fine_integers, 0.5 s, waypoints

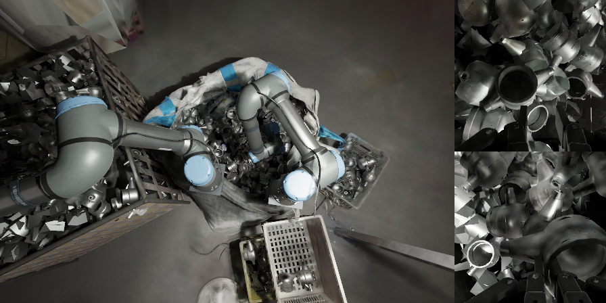R 383 38 383, 13 49 -86, 46 -80 -39, 10. L -109 898 985, 36 7 -93, 60 -78 18, 30. Camera -109 -5 1696, 25 12 -96, 16 -98 -8
38274,3823,38297,-25842,-5843,-3331,957,-10900,89752,98537,28549,10144,5771,3005

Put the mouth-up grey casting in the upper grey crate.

35617,7047,45706,-25965,-5838,-3465,19,-10905,89755,98537,28538,10157,5764,2965
